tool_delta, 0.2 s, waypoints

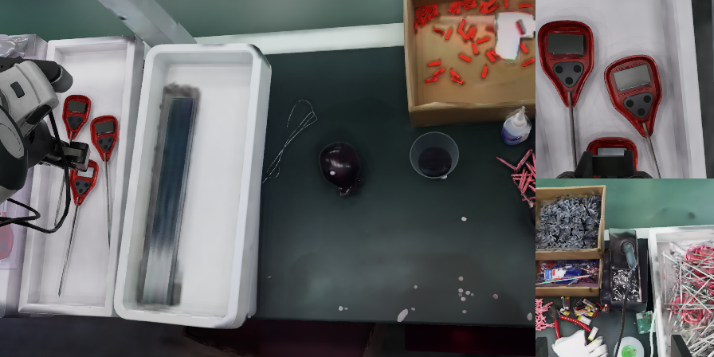R 423 582 77, 2 87 49, 100 2 -6, 89. L -509 855 227, 0 100 0, 98 0 -18, 27. Camera 985, -25 95 21, 97 25 0

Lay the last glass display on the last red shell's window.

L496502501500500502478
